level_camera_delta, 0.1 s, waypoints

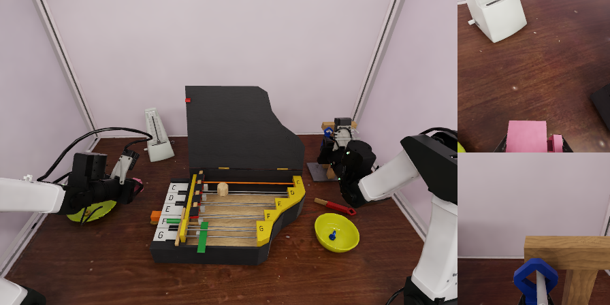R 321 464 655, -3 -1 100, 100 0 3, 14. L -298 551 531, 30 61 73, 93 -2 -36, 38. Camera 630, 0 62 78, 100 1 0

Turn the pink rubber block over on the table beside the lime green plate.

R501502500501499500486 L490517453457491507462
